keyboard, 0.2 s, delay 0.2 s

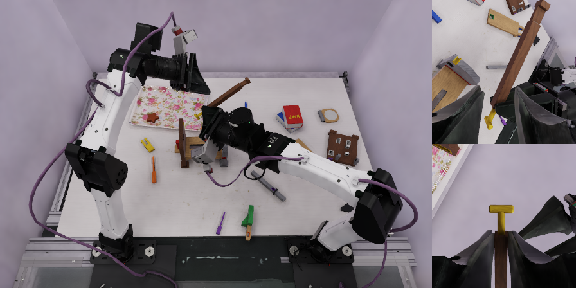R -26 661 516, -74 34 58, -44 -90 -2, 14. L -33 611 565, 85 46 25, 51 -62 -60, 37. Camera 952, 0 85 53, 100 0 0

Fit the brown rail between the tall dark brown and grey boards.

R> x14 L> d4 r1 s2 i5 e2 j1 x1
